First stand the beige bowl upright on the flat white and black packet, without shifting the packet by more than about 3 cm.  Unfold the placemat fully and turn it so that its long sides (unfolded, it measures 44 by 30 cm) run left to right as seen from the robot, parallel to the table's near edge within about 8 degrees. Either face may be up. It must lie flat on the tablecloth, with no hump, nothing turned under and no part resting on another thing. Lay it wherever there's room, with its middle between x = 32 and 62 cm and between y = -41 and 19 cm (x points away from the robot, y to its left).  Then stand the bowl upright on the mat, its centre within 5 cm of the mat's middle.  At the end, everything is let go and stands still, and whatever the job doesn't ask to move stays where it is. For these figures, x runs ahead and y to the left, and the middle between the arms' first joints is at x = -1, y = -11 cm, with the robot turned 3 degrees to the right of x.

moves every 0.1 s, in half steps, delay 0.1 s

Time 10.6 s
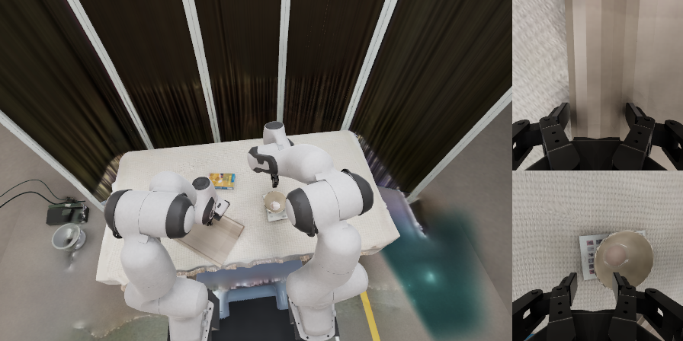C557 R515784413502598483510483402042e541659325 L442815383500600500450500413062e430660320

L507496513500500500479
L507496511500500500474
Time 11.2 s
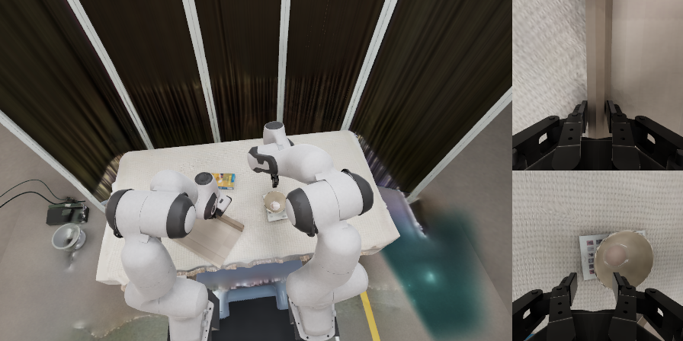C557 R515784413502598483510483402042e541659325 L445813387500600500450500413018e431660320

L507500509498500500487
L506500505500500500490
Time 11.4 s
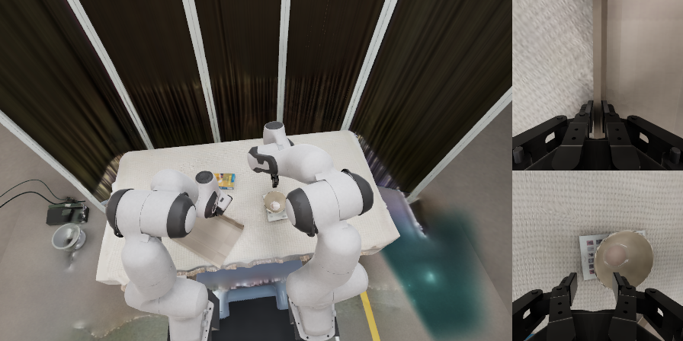C557 R515784413502598483510483402042e541659325 L445813388500600500450500413009e431660320

L504502502500500500493
L502504498500500500494
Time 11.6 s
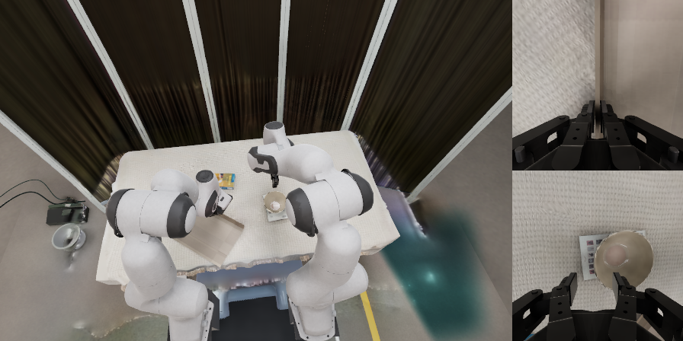C557 R515784413502598483510483402042e541659325 L445812389500600500450500413007e431660320

L502504498500500500494
L502504498
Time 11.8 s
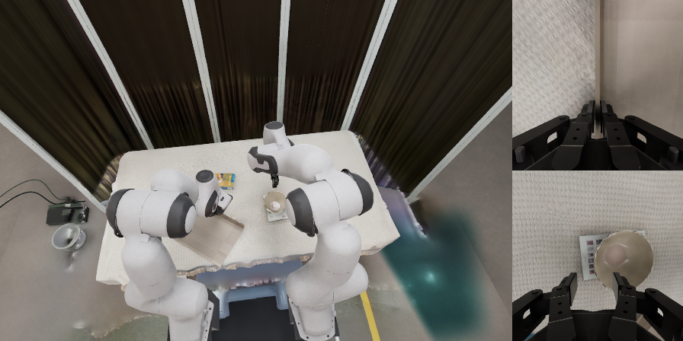C557 R515784413502598483510483402042e541659325 L446812389500600500450500413006e431660320

L502504498
L502504498
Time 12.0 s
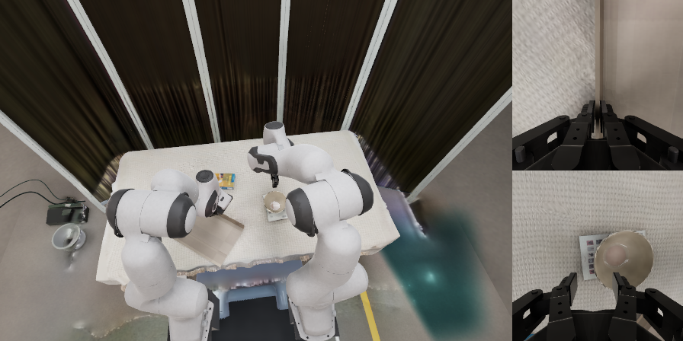C557 R515784413502598483510483402042e541659325 L446812389500600500450500413006e431660320

L502504498
L502504498
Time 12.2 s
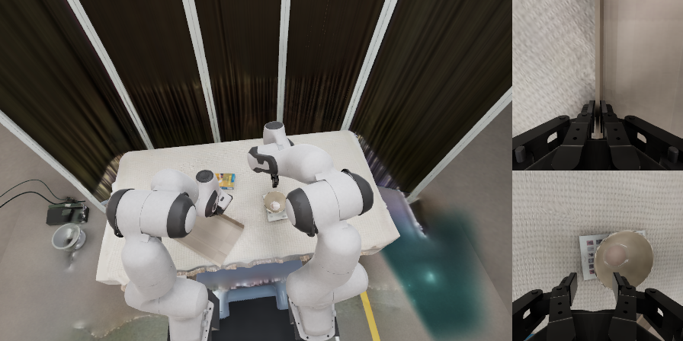C557 R515784413502598483510483402042e541659325 L446812389500600500450500413006e431660320

L502504498
L502504498
L502504498
L502504498
L497468490
L492434483
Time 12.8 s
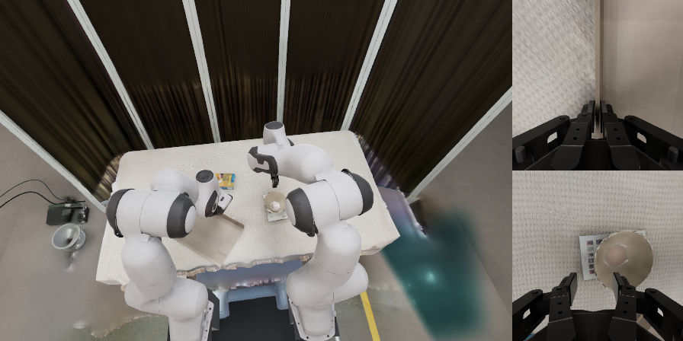C557 R515784413502598483510483402042e541659325 L446812389500600500450500413006e431660319

L483396468
L476390459
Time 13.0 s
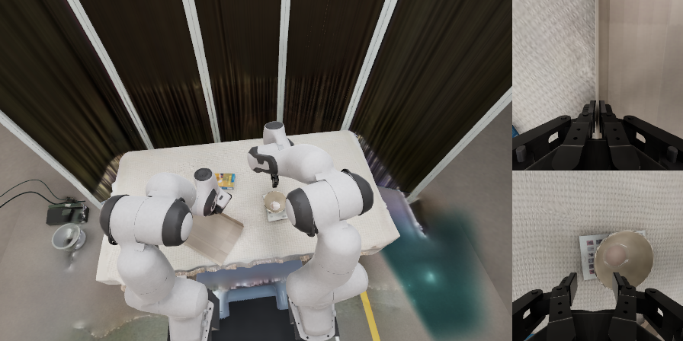C557 R515784413502598483510483402042e541659325 L445804387500600500450501413004e429657311

L473388451
L472384449
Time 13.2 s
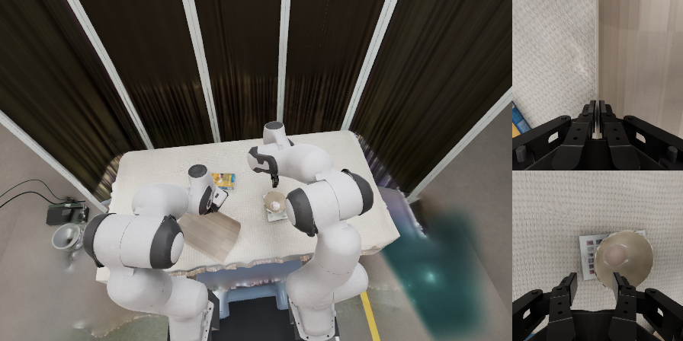C557 R515784413502598483510483402042e541659325 L442792383500600500450501413005e427653297

L470376446
L470376446
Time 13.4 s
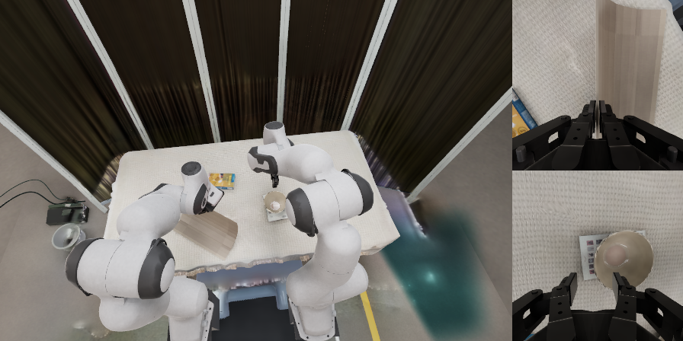C557 R515784413502598483510483402042e541659325 L439780378501600501450501413005e424652281

L471402456
L470424466
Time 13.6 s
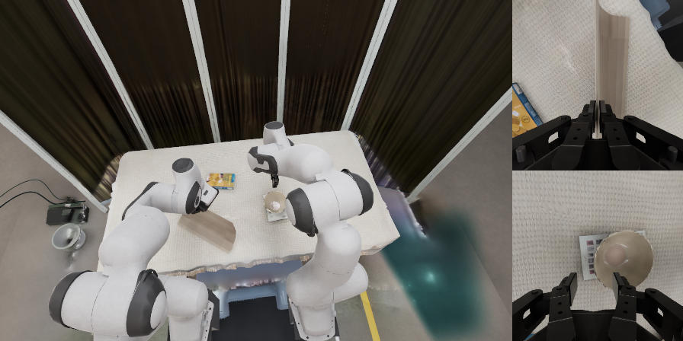C557 R515784413502598483510483402042e541659325 L437768373501600501450501413005e422654266

L458450477492476499496
L452456481489454495496
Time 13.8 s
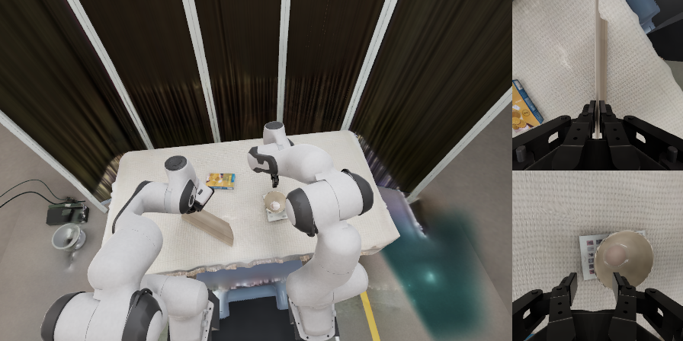C557 R515784413502598483510483402042e541659325 L433761370501600500453500412005e422656259

L439466487487446492496
L435474491487444492496
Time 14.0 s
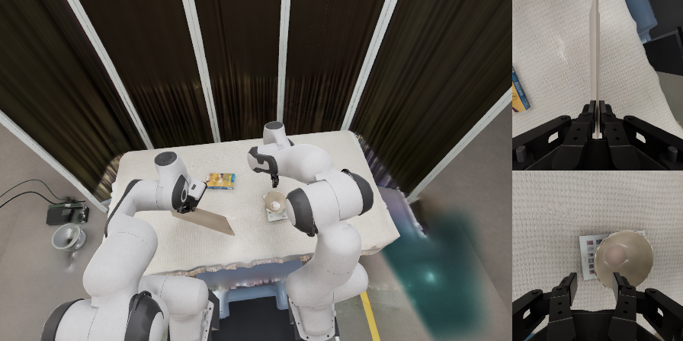C557 R515784413502598483510483402042e541659325 L428757368504600496470497405005e422656257

L430488494485444492496
L432496500485442490496
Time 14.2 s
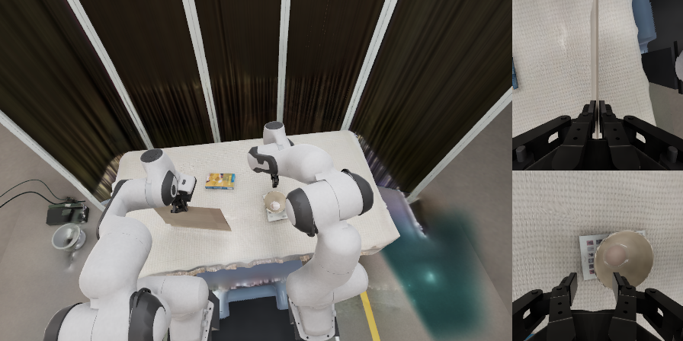C557 R515784413502598483510483402042e541659325 L421755367508599492491493401005e424656258

L435500503487442491496
L437500501487444492496
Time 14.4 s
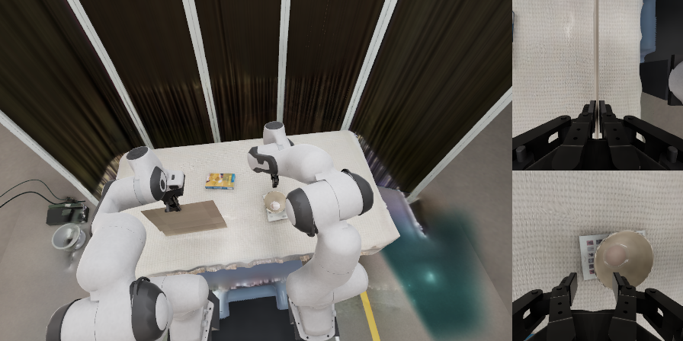C557 R515784413502598483510483402042e541659325 L414755367514598490512488402005e424655261

L439498501487444492496
L437498503485442492496
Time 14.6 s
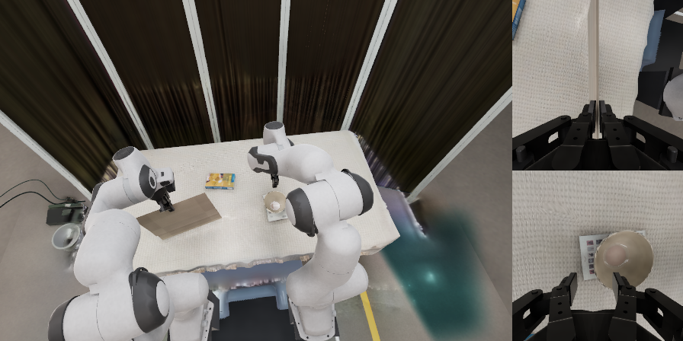C557 R515784413502598483510483402042e541659325 L407755367519598489532483407005e425654265

L435498503485442490496
L437498501485444490496
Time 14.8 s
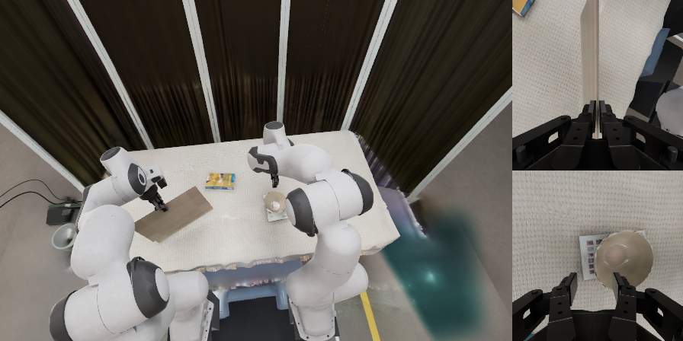C557 R515784413502598483510483402042e541659325 L400755368525596489551477417005e424653269

L439498501487444491496
L437500501487444492496
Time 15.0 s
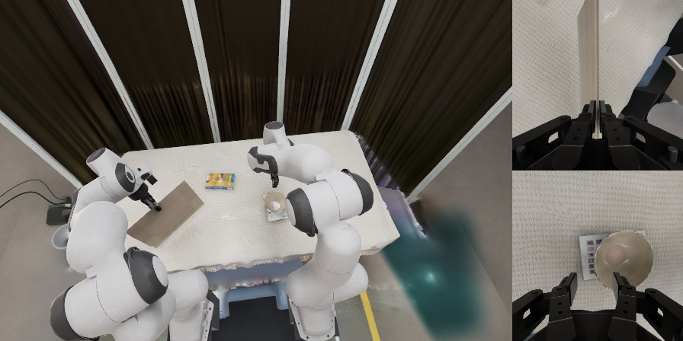C557 R515784413502598483510483402042e541659325 L394755368531595490567471431005e423652273

L437498503487444492496
L437498503485444490496
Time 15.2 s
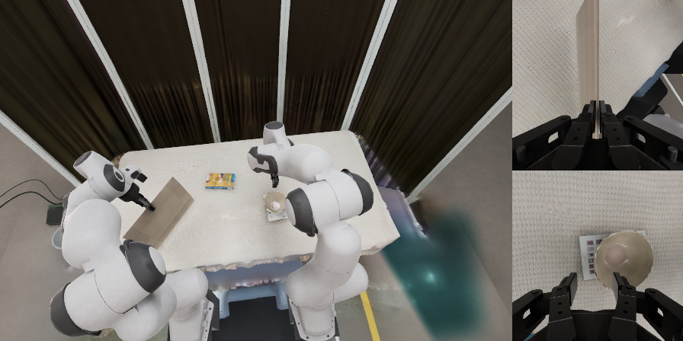C557 R515784413502598483510483402042e541659325 L387755368535593493579466449005e422652276

L439498503485442490496
L437498503485442490496
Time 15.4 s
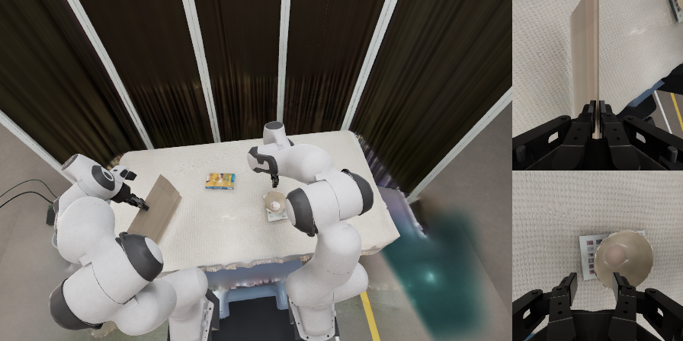C557 R515784413502598483510483402042e541659325 L380755368540592496587461468005e420652280

L439498503487444492496
L439498503487444491496
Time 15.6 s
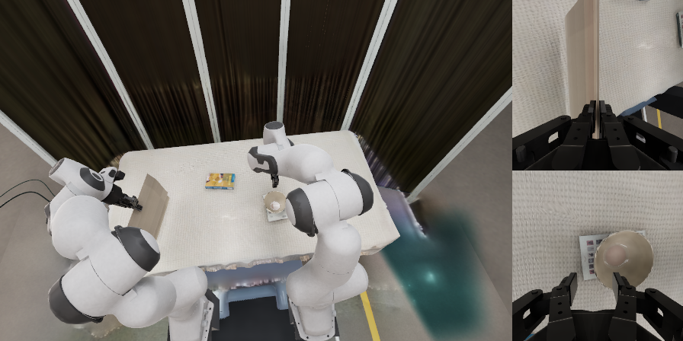C557 R515784413502598483510483402042e541659325 L374755369543590500590457490005e418652283

L464500502492468495496
L490498499498492498496
